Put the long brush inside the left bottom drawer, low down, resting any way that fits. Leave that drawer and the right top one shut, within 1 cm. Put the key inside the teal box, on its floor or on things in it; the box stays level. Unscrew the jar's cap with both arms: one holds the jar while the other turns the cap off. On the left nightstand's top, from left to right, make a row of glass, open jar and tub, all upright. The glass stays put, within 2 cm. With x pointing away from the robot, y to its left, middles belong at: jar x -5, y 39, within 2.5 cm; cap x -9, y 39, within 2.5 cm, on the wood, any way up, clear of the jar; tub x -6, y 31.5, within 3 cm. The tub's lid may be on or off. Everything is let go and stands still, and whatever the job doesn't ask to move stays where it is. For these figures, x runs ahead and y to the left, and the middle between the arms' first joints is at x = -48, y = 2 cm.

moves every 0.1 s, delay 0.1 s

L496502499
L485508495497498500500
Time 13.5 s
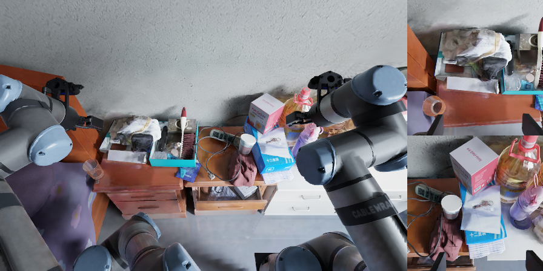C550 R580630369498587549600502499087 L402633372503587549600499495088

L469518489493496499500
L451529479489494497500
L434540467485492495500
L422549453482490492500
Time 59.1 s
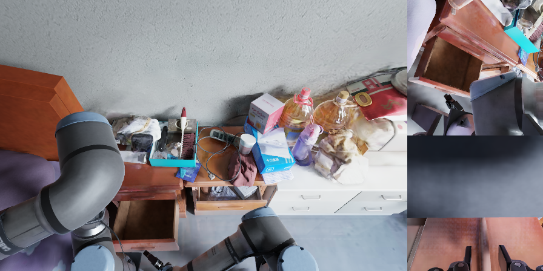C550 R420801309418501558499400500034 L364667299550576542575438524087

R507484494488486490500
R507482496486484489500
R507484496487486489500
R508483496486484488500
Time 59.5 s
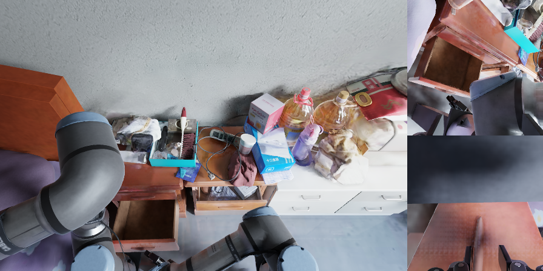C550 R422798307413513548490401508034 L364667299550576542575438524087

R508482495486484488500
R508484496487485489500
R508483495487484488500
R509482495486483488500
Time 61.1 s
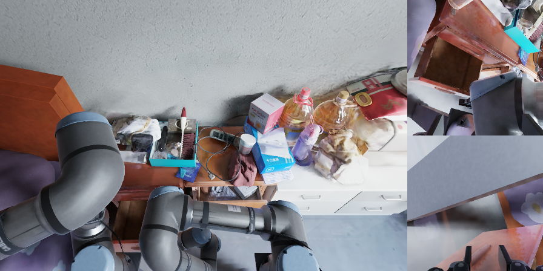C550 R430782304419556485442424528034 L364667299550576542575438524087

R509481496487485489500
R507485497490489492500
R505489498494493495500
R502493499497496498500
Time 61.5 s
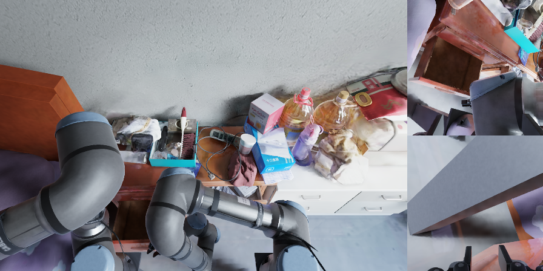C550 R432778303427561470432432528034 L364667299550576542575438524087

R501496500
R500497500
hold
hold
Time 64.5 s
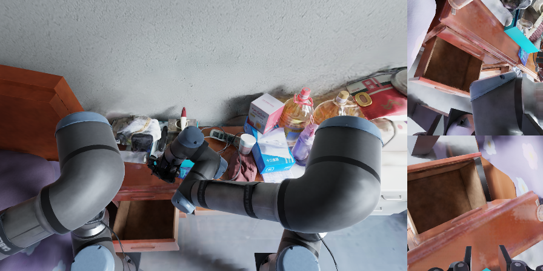C550 R447696361446584504419447527034 L364667299550576542575438524087

R502496502
R501498501
R500498501
hold
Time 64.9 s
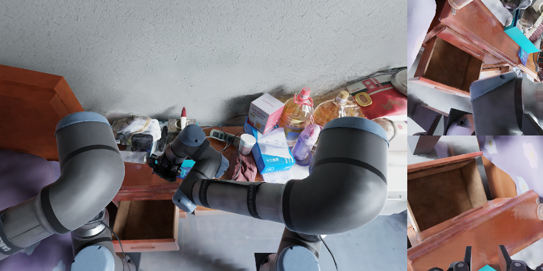C550 R448695362447585505419448527034 L364667299550576542575438524087

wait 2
R499499505
R498500517501500497500
R497501534502499493500
R497504555503498488500
R499505575504497484500
R504505592504495480500
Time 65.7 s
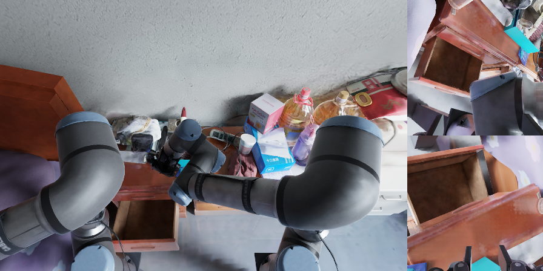C550 R447695369451587506416451525034 L364667299550576542575438524087

R512506605504494477500
R522506613502492475500
R533506615501491473500
R543505612498490473500
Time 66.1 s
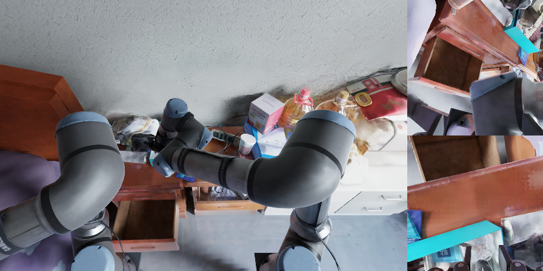C550 R449696396469595508407469518034 L364667299550576542575438524087

R551505605496489474500
R556504594495489476500
R556503579494490480500
R550503563494491483500
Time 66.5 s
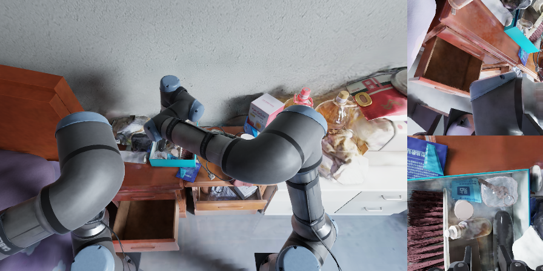C550 R458696418487599504401487511034 L364667299550576542575438524087

R539503545495494488500
R527502528497496492500
R516502516498498496500
R508502508
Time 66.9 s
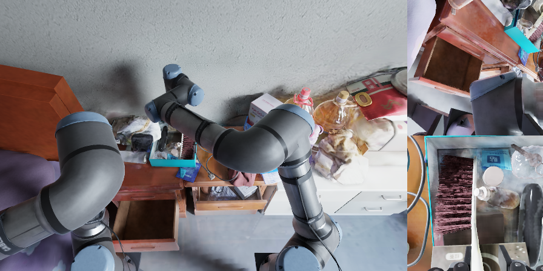C550 R467697431499600501400499506034 L364667299550576542575438524087

R504502504
R502502502
R501502501
R500502501
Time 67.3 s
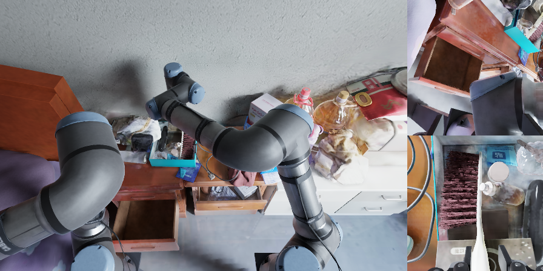C550 R469697433500600500400500505034 L364667299550576542575438524087

R500502500
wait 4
R500507500
R500513500
R501518500
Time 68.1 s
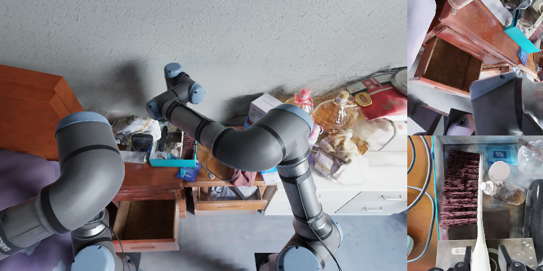C550 R469697433500600500400500505034 L364667299550576542575438524087

R501521500
R501523500
R501524500
R501524499
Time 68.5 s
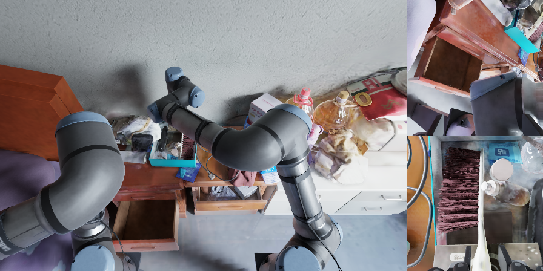C550 R469702433500600500400500505034 L364667299550576542575438524087

R501522499
R501520499
R501518500
R501516500
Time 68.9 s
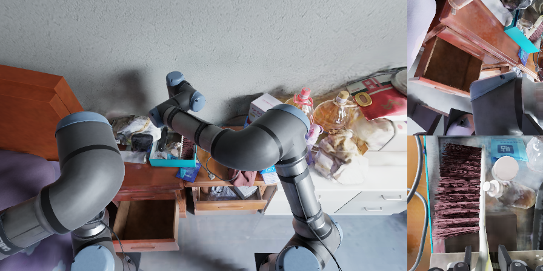C550 R470707433500600500400500505034 L364667299550576542575438524087

R501512500
R500508500
R500505500500499500466
R500502500500499500466
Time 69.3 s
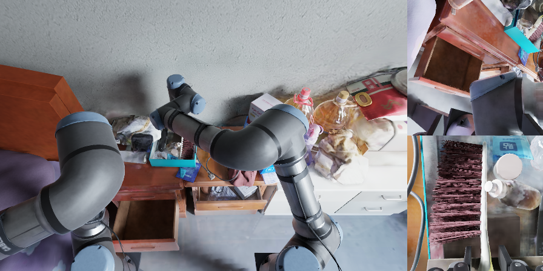C550 R470710433500600500400500505034 L364667299550576542575438524087

R500501500500499500466
hold
R500501500500500500475
R500501500500500500484
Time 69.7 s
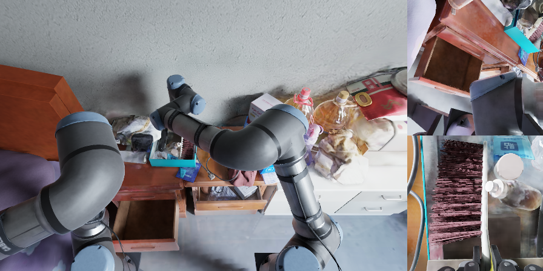C550 R470711433500600500400500504016 L364667299550576542575438524087

R500501500500500500484
R500500500500500500484
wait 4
R500494500
R500488499
R500484499
R499478499
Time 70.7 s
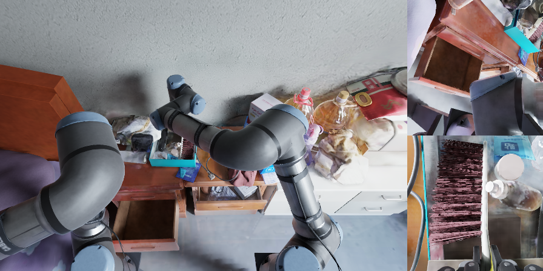C550 R470710433500600500400500504016 L364667299550576542575438524087

R499474499
R499473498
R499477499
R498477498
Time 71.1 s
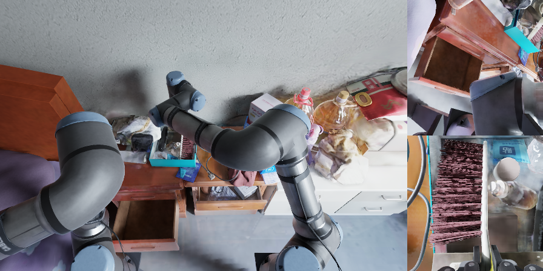C550 R470706432500600499400500504016 L364667299550576542575438524087

R498477498
R498475498
R498473498
R498472497
